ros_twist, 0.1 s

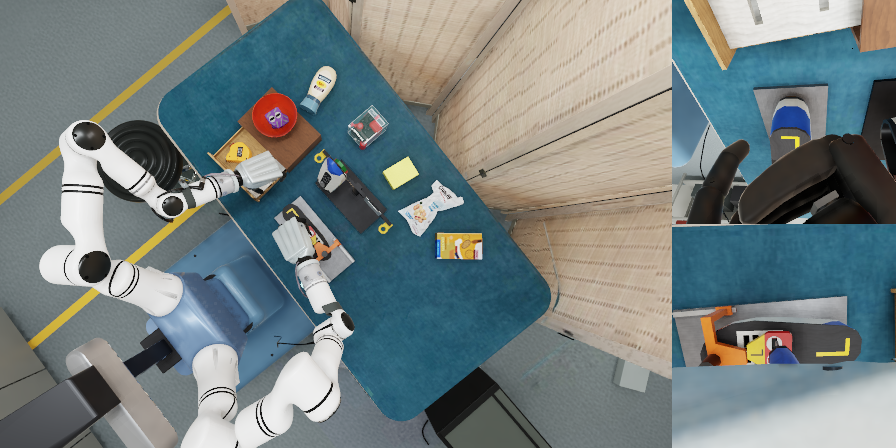R 351 17 198, -11 4 -99, 6 100 4, 21, tips -30 85 132, -35 121 133, -30 80 72, -46 83 66, -64 89 60. L 382 190 155, -12 -49 -86, 99 -11 -7, 57, tips 35 66 137, 39 137 135, 32 81 71, 49 85 65, 65 90 57. Camera 438 -59 1235, 2 3 -100, 78 -63 -1

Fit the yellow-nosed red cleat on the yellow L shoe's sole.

right_twist: {linear: {x: 0.026, y: -0.014, z: -0.008}, angular: {x: 0.07, y: -0.04, z: 0.00}}
right_gripper: {position: 0.000}
right_thumb: {thumb_x: 0.000, thumb_y: 0.000, thumb_z: 0.000}
right_index: {index_x: 0.000, index_y: 0.000, index_z: 0.000}
right_middle: {middle_x: 0.000, middle_y: 0.000, middle_z: 0.000}
right_ring: {ring_x: 0.000, ring_y: 0.000, ring_z: 0.000}
right_little: {little_x: 0.000, little_y: 0.000, little_z: 0.000}
left_twist: {linear: {x: 0.000, y: 0.000, z: 0.000}, angular: {x: 0.00, y: 0.00, z: 0.00}}
left_gripper: {position: 0.064}
left_thumb: {thumb_x: 0.000, thumb_y: 0.000, thumb_z: 0.000}
left_index: {index_x: 0.000, index_y: 0.000, index_z: 0.000}
left_middle: {middle_x: 0.000, middle_y: 0.000, middle_z: 0.000}
left_ring: {ring_x: 0.000, ring_y: 0.000, ring_z: 0.000}
left_little: {little_x: 0.000, little_y: 0.000, little_z: 0.000}
